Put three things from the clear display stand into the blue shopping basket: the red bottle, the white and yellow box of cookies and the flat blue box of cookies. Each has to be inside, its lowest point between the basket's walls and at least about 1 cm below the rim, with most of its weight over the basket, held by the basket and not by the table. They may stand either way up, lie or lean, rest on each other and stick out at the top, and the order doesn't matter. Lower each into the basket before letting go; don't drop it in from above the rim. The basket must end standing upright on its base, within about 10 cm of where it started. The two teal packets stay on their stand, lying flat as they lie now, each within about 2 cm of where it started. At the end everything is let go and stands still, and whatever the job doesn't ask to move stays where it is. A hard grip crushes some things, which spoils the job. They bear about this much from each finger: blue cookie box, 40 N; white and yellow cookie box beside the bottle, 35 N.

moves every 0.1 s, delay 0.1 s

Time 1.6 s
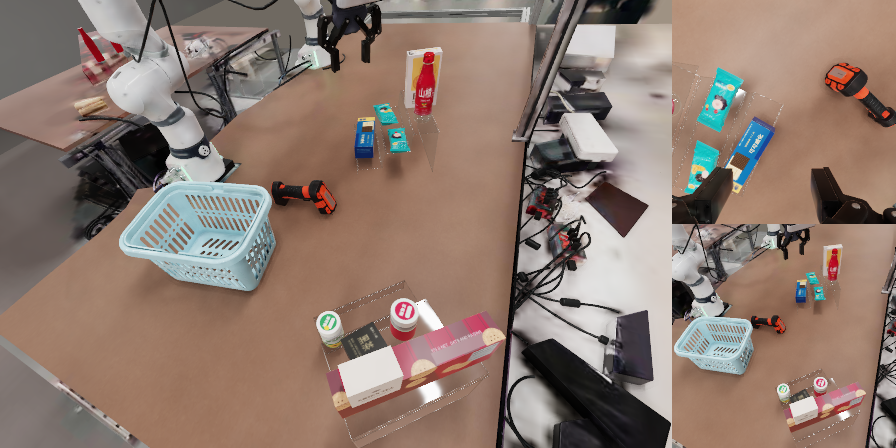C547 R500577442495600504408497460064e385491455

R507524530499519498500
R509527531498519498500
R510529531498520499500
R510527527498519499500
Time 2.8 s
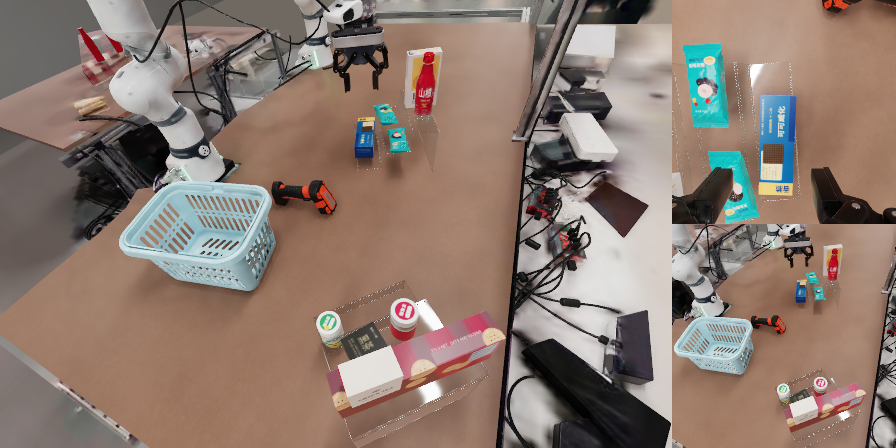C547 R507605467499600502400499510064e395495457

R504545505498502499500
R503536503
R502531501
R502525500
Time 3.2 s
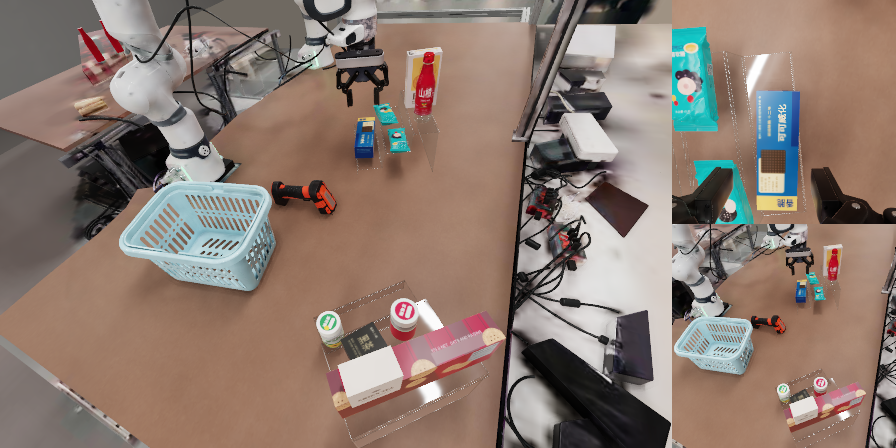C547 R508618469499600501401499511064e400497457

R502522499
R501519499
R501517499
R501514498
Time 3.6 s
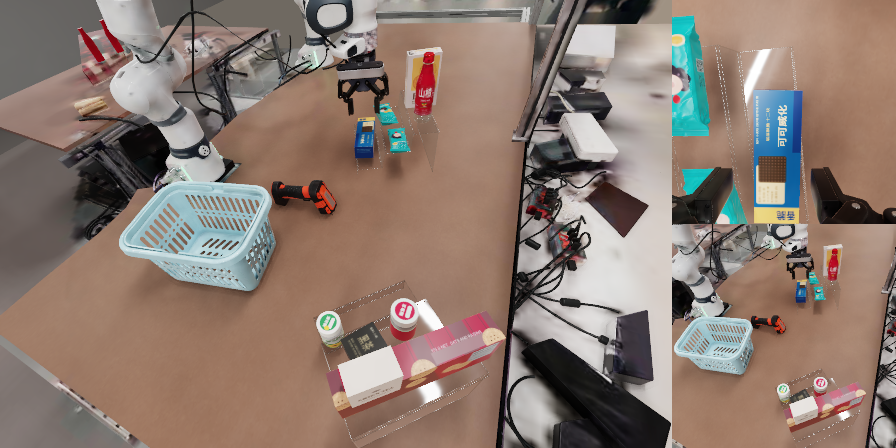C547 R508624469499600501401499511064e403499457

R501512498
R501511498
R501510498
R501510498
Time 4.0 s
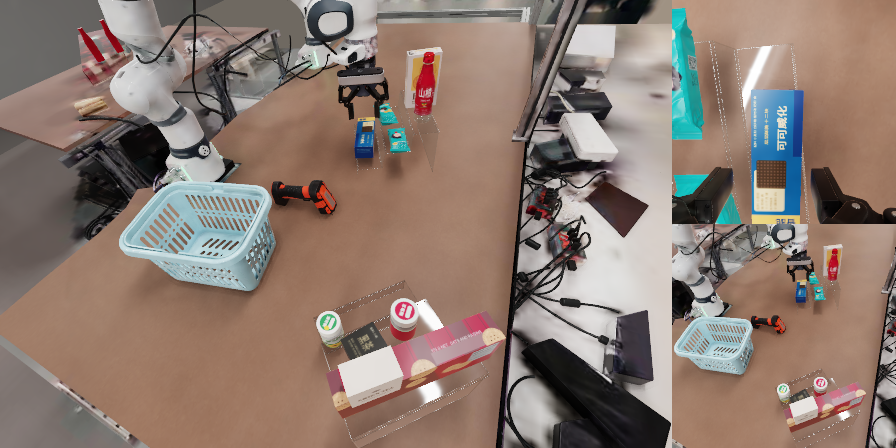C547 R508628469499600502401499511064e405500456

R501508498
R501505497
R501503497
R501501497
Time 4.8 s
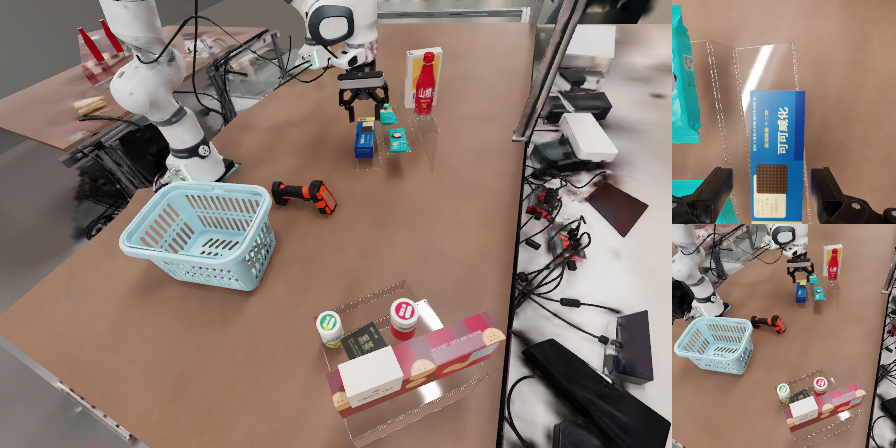C547 R508630469500600501401499512064e406500456

hold
hold
hold
R499503498
R499506499
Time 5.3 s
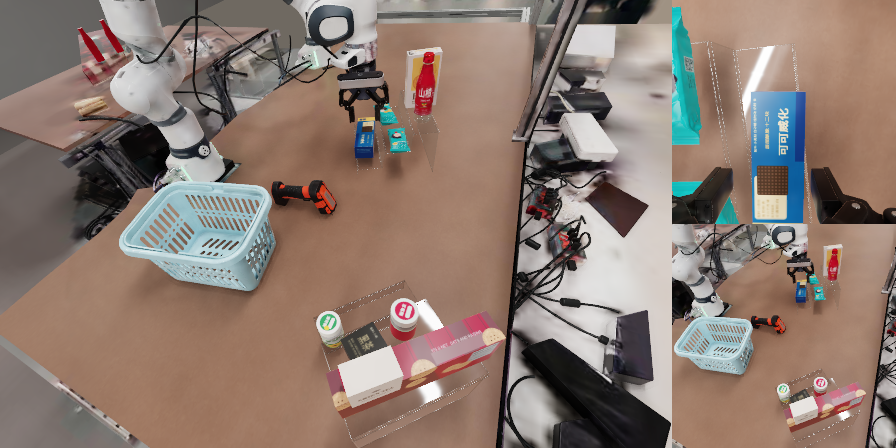C547 R509630469500600500401500512064e406500457

R499507499
R499509499
R499509499
R499508499500501500500
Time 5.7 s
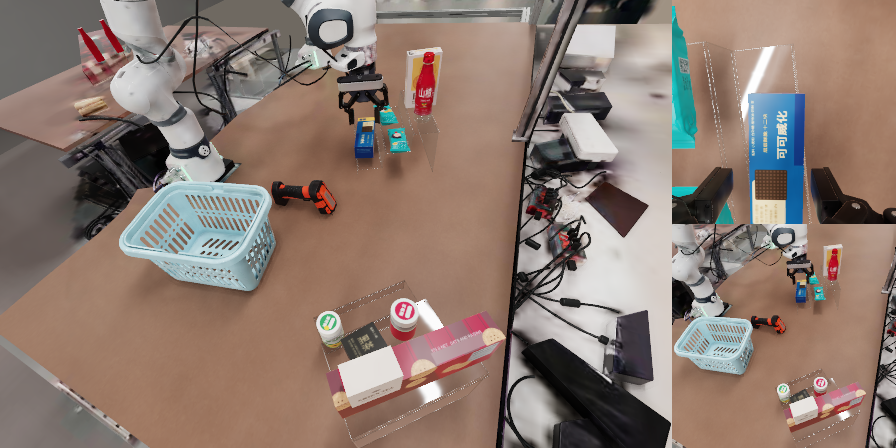C547 R508632468500600500401500512064e407500456

R499509499
R500509499
R500508500
R500509500
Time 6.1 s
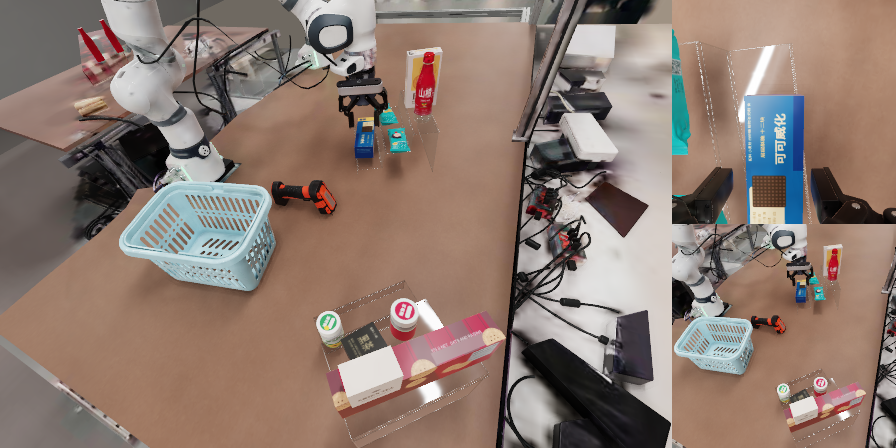C547 R508635468500600500401500513064e408501456

R500509500
R500508500
R500509500
R500509500
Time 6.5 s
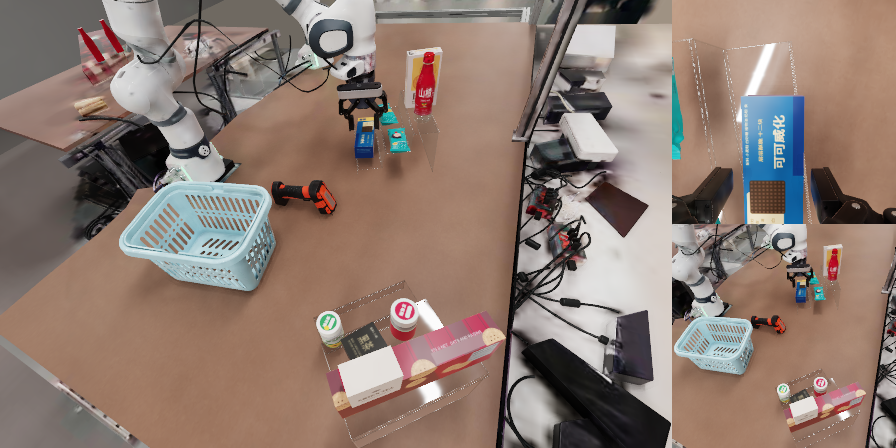C547 R508637468500600500401500513064e409502456

R501508500
R501509500
R501509500
R501509500
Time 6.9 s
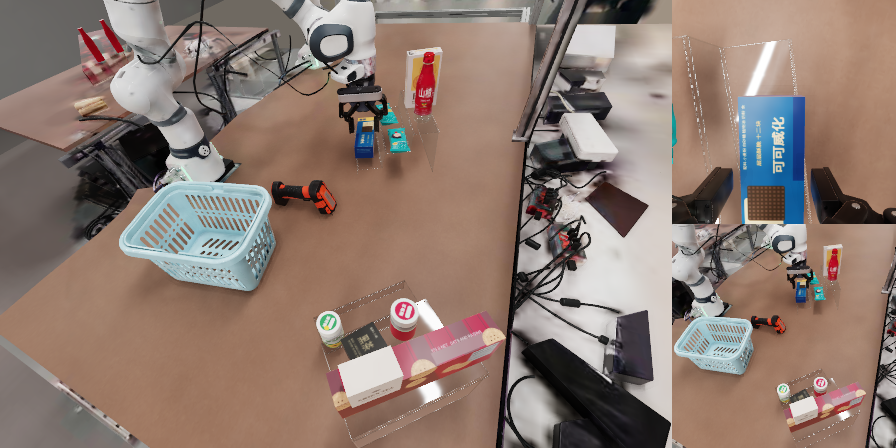C547 R508640468500600500401500513064e410503456

R501509500
R500509500
R500508500
R500509500
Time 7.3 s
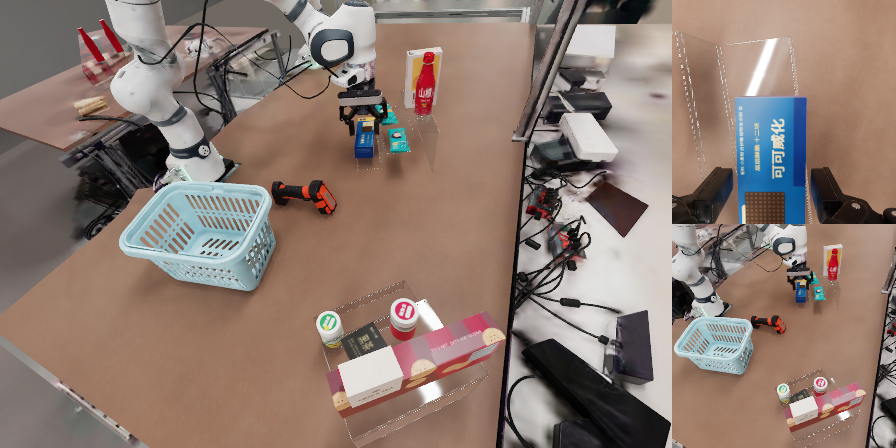C547 R508642468500600500401500513064e412504456

R500509500
R500508500
R500509500
R499509500
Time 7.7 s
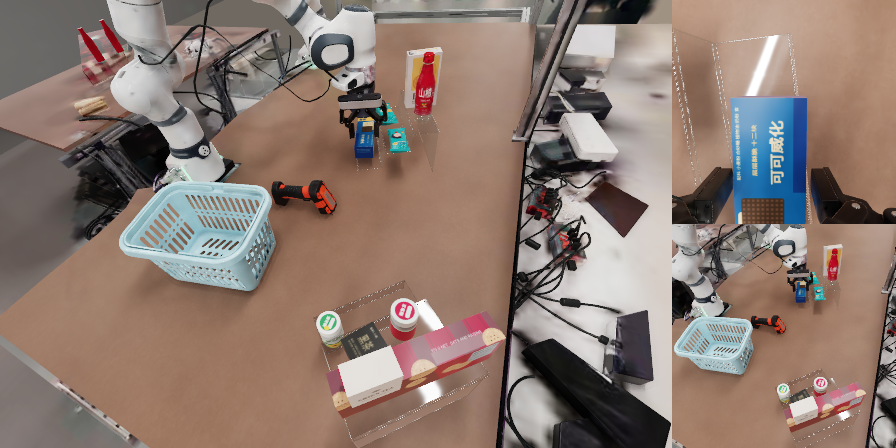C547 R507645468500600500401500513064e413505456

R499509500
R498506500
R499504500
R499502500
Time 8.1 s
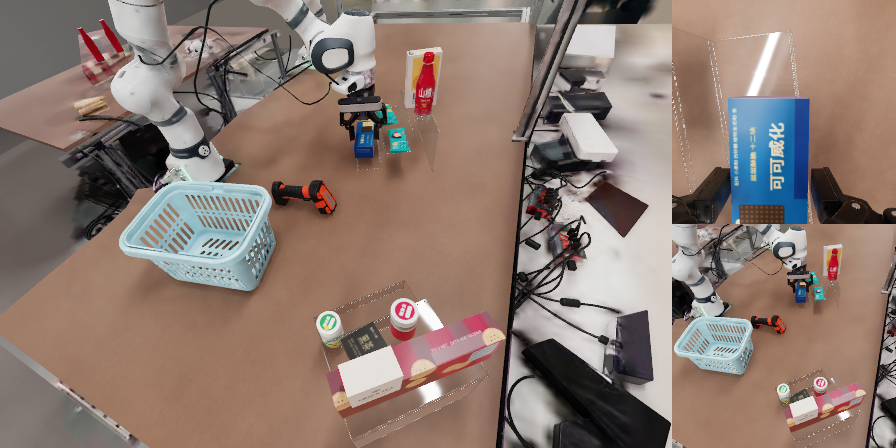C547 R507647468500600500401500513064e414505456

hold
R499501500500500501460
R499501500500500501460
R499501500500500501460
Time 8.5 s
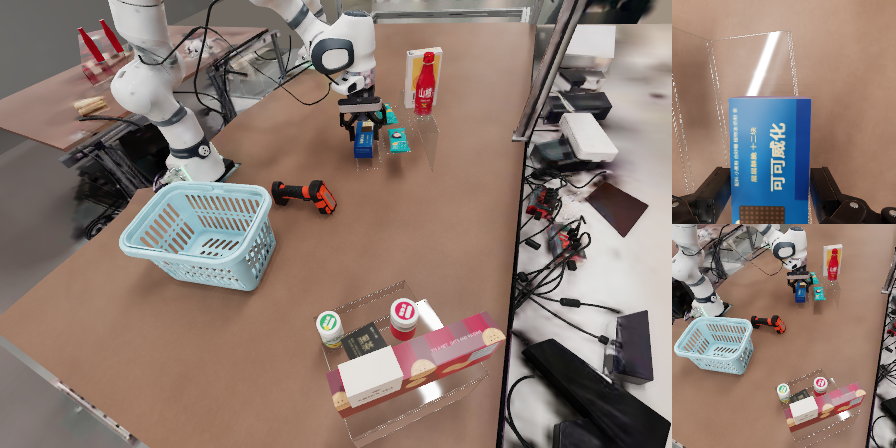C547 R507647468500600500401500513059e414505456

R499501500500500501460
R499501500500500501460
R499501500500500501460
hold
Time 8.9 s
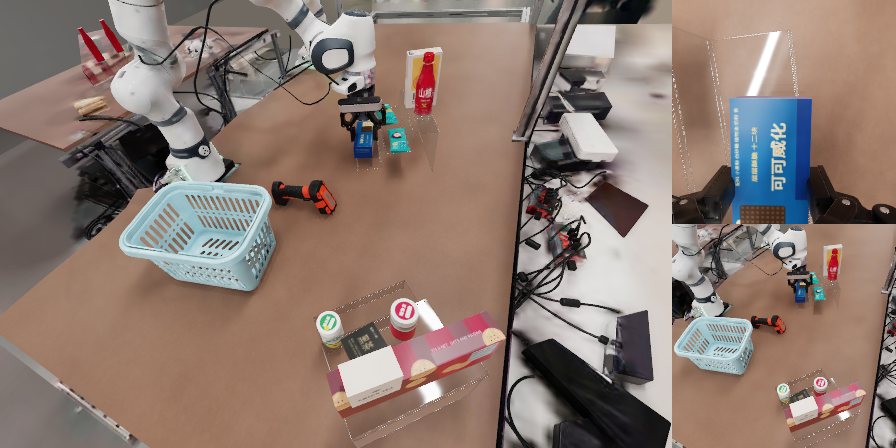C547 R507647468500600500401500513055e414505456

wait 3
R498498500
R498495500
R497493500
R496490500
R496487500
R495486500
R495483500
R495480501
R495478501
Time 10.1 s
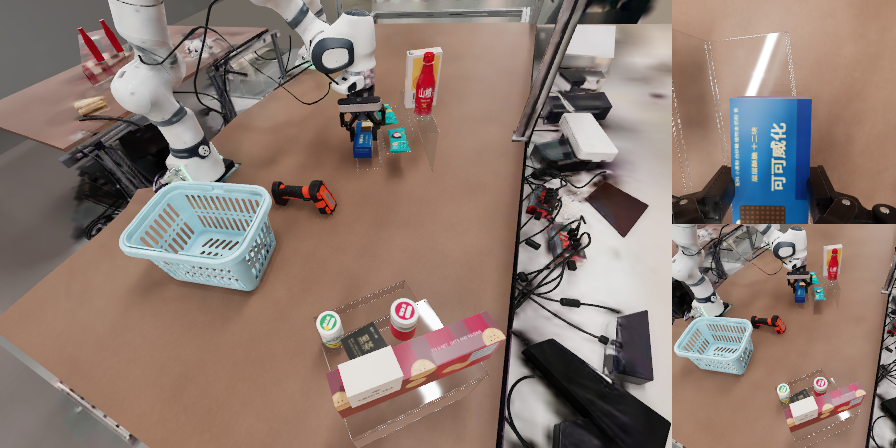C547 R507647468499600500401499513055e414505456

R496479502
R496482502
R496484502
R496486503
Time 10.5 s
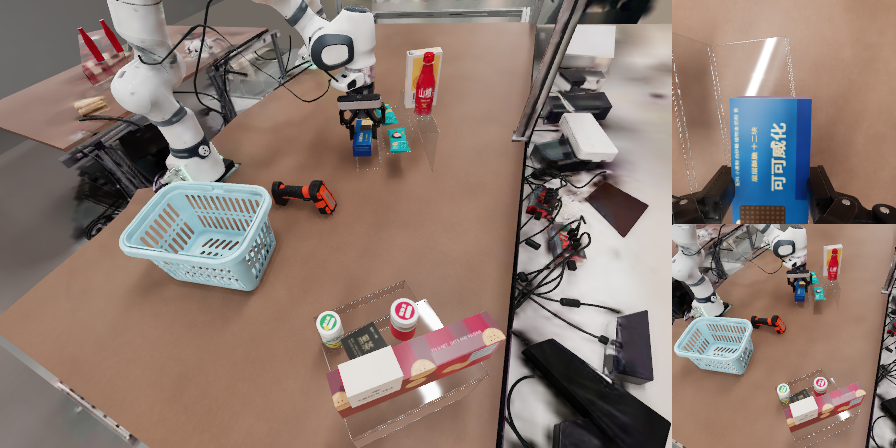C547 R507645467499600499401499513055e413504456

R496487503
R496487503
R496487503
R496487503
R496487503
R496490503
R496494502
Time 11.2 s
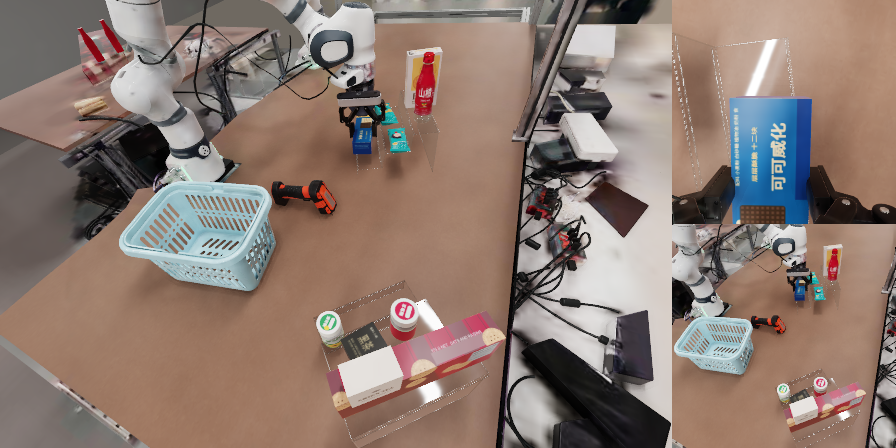C547 R507642468499600499401499513055e411504456

R496498501
R497501501
R498501501
hold
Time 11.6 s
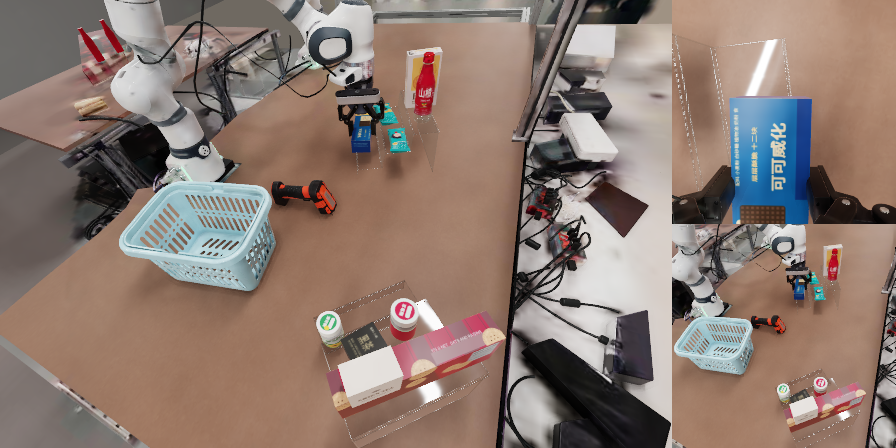C547 R506641468499600499401499513055e410503456

hold
hold
R496483500
R492466500
R482447492501496499490
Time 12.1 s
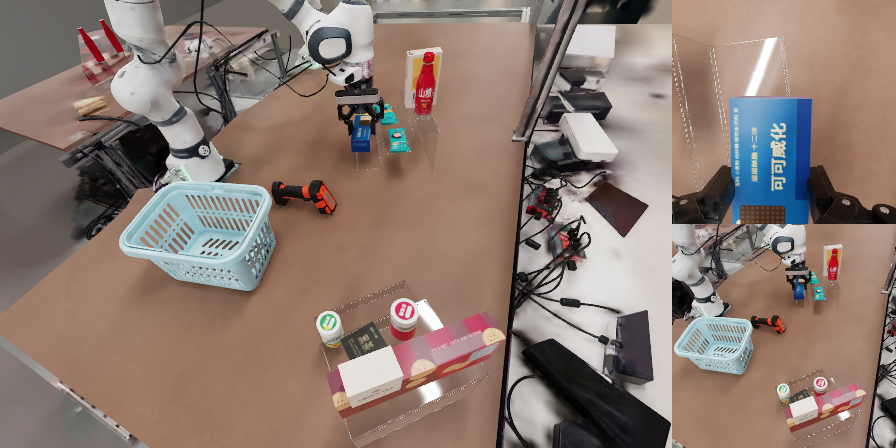C547 R505640468499600500401499514055e409502457

R472435485500493499490
R461434472500488499490
R453437463500485499490
R448446456500482499490
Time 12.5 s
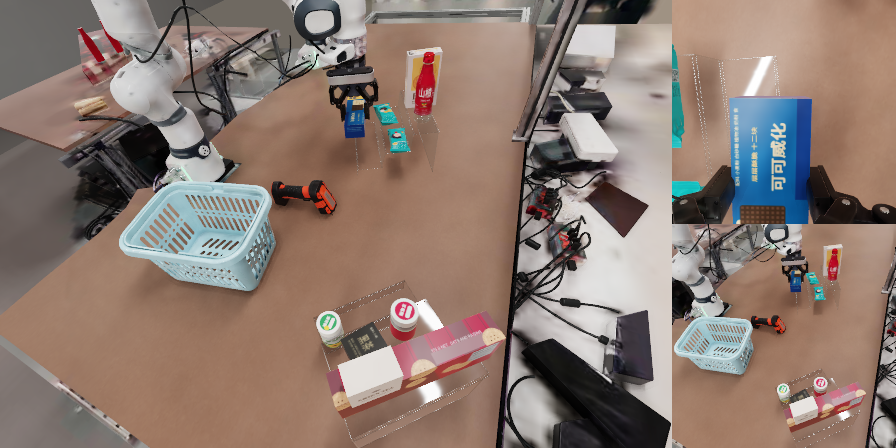C547 R499623465499600501400499507055e396495457

R446453451499481499490
R450465453499483499490
R455474457500485499490
R460481460500486499490
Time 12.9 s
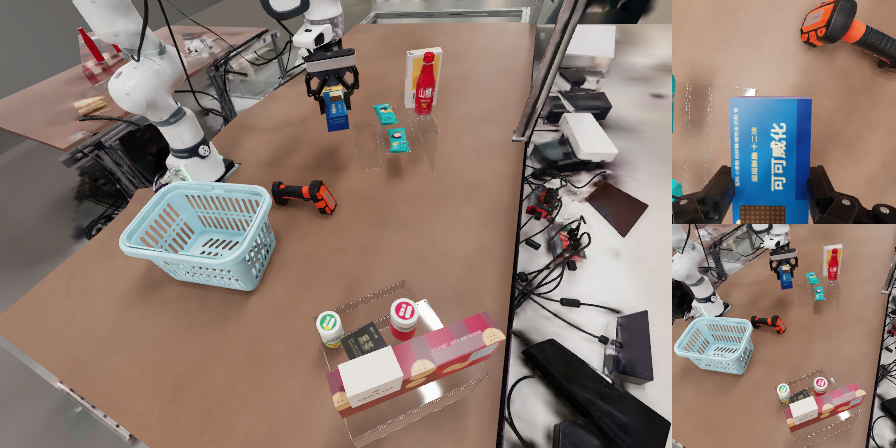C547 R487610454499600500400499491055e378490458

R472488471500490499490
R474492470500490499490
R474494468500490500490
R471494463500489500490
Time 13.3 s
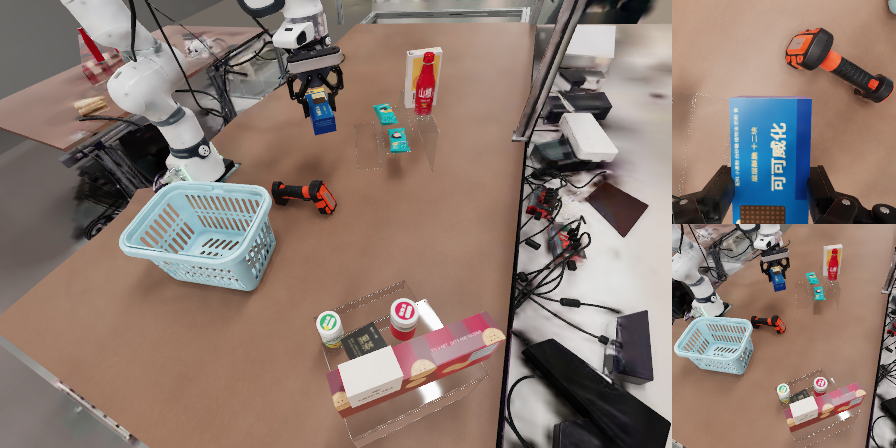C547 R475606444499600500402499478055e366489460

R477494468500492499490
R476494466500492499490
R474495464499491499490
R471496460499489499490
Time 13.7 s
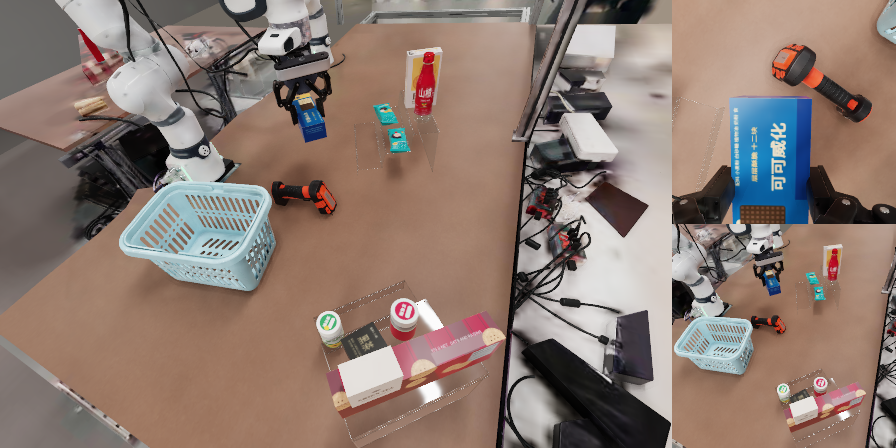C547 R467605436499600501404499470055e359489460

R477496465499491499490
R475496462498490499490
R473496460497490500490
R470496455497488500490
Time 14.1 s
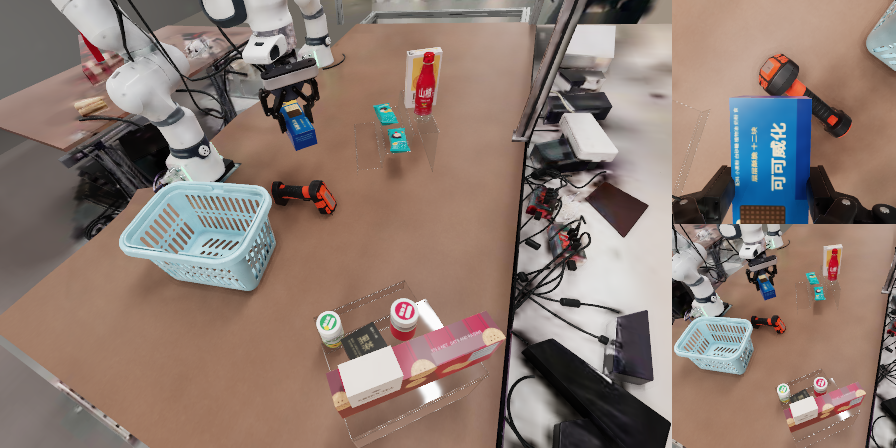C547 R460605428500600503407501462055e354489460

R475496462497491500490
R474496461497490499490
R473496459497490500490
R469496455497488500490
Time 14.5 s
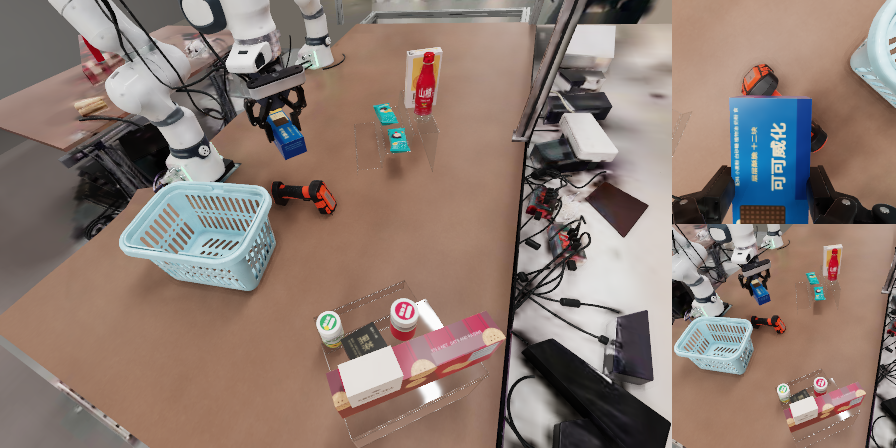C547 R452605419500600503411501454055e349490461

R475496461497491500490
R474496460497491500490
R472496459497490500490
R468496455497488500490
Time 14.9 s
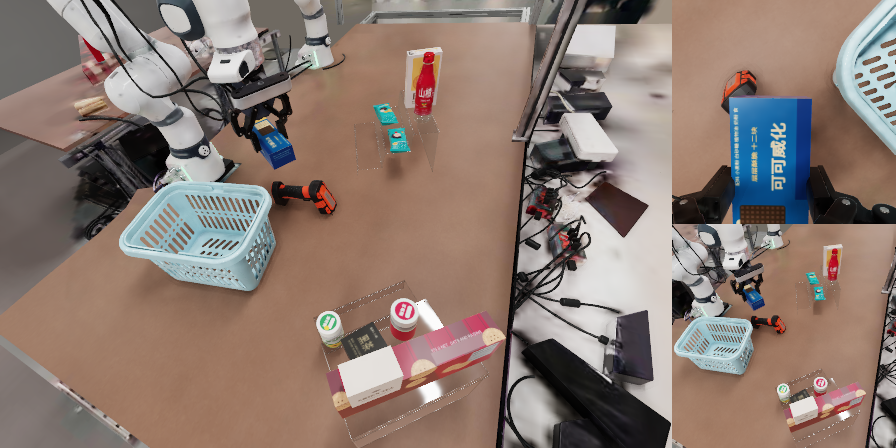C547 R445604410500600503416501446055e345491461

R474496462497491500490
R473496461497491500490
R471496459497490500490
R468496455497488500490
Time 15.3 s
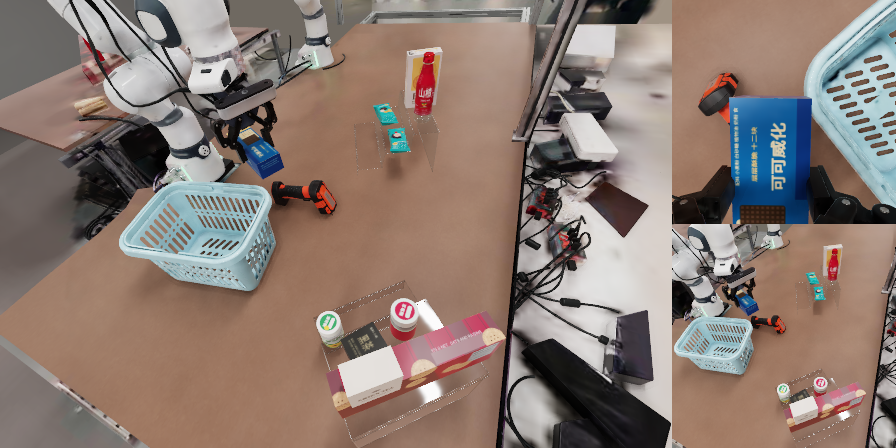C547 R437604401500600503421502439055e342492461

R473497461497491501490
R472496460497491501490
R471496458497490501490
R467495453497488501490
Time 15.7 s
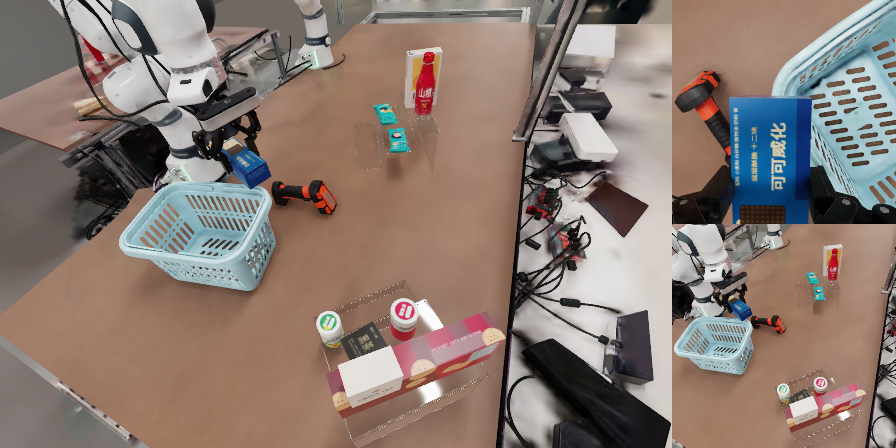C547 R429604393501600503427503432055e340492461

R472495458497491501490
R472494456496491501490
R471493454496490501490
R468494450496488502490
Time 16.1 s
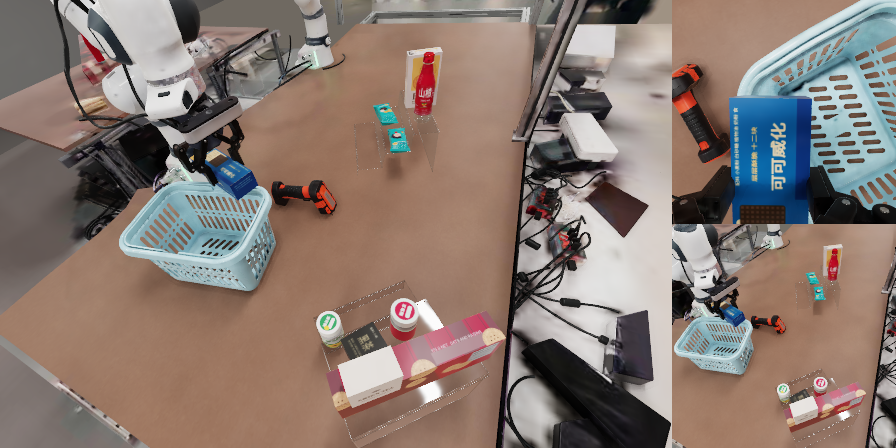C547 R421605384501600503433503426055e339493461

R473494456497491502490
R472501455497490502490
R471509454497489503490
R468516450496487503490
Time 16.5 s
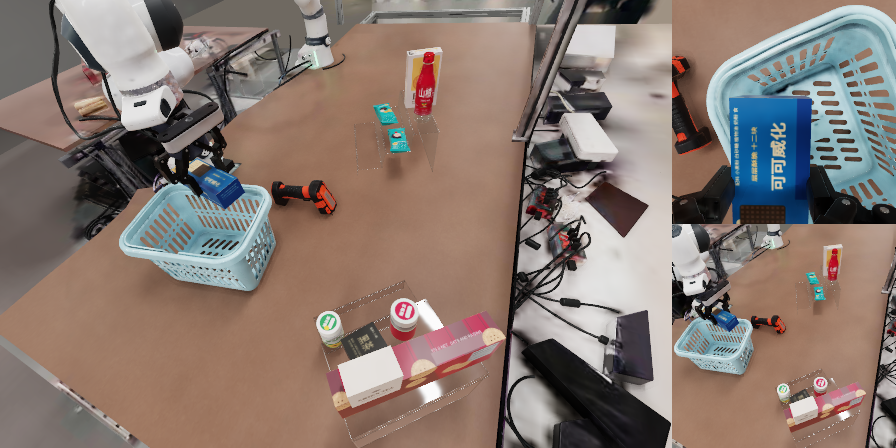C547 R414605377503600503441504419055e338493460

R474514454496490503490
R481524458495494503490
R486533462495497504490
R488542464495498504490
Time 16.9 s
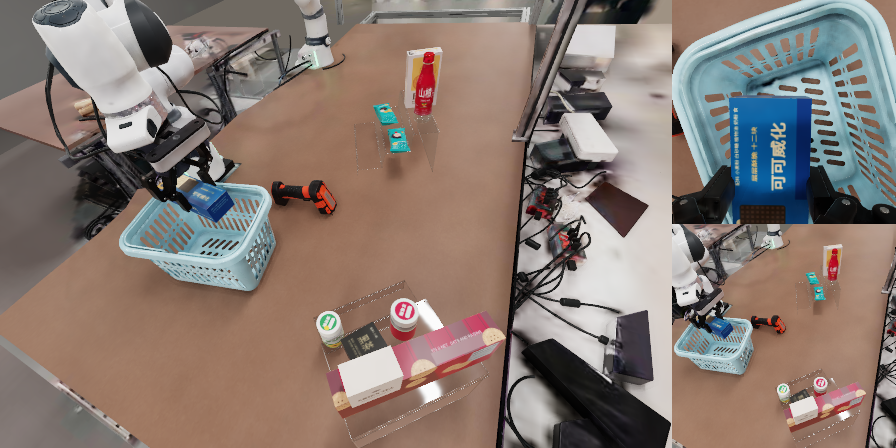C547 R407610371503600505448505415055e340492457

R490537469495498504490
R493540475495499503490
R498543478496499502490
R500547481496499501490
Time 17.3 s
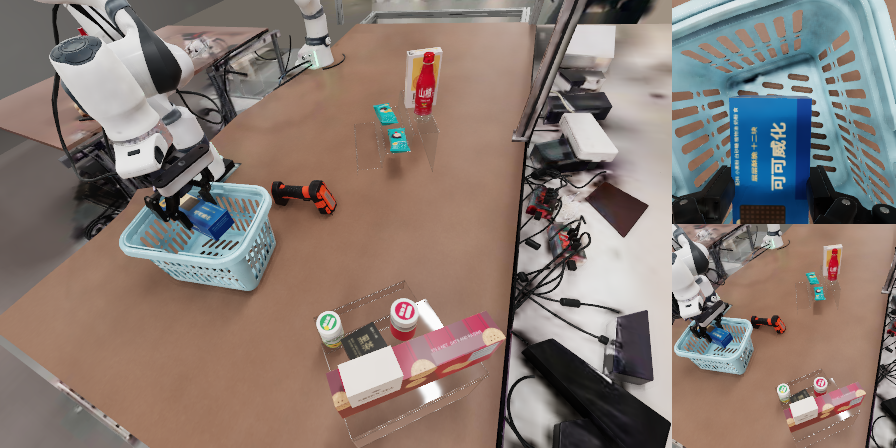C547 R404620367501600503448503414055e347491452

R500539482496499501490
R498541481496499502490
R499543481496499502490
R499546481496499501490
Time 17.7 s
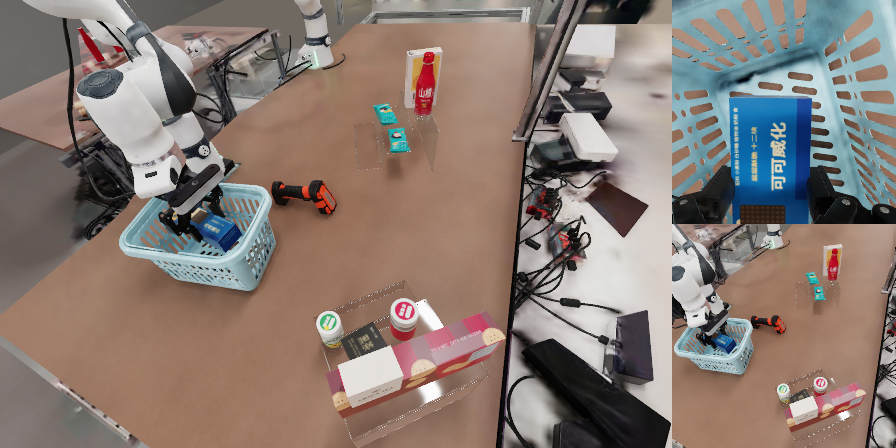C547 R405632367501600504448504415055e357490446

R497540480496499502490
R494537479495498503490
R494532477494498504490
R494528477494498503490
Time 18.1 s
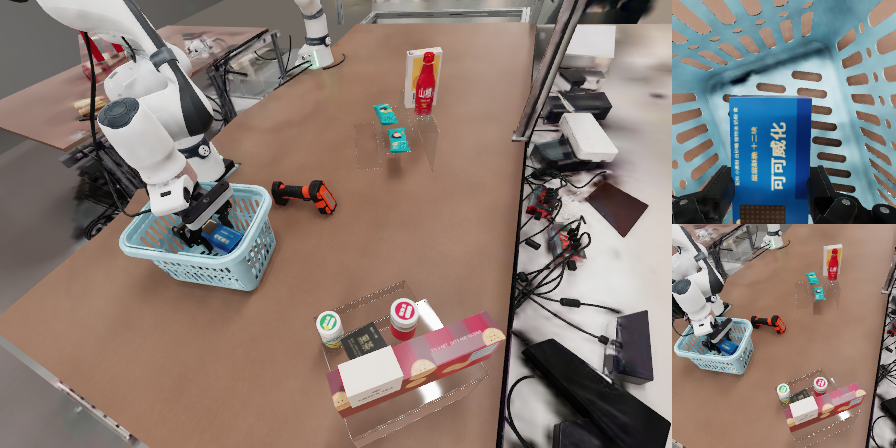C547 R406643368502600505448506415055e369491440

R495524478494498503490
R496520479495498503490
R497516478495498503490
R497513477495498503490
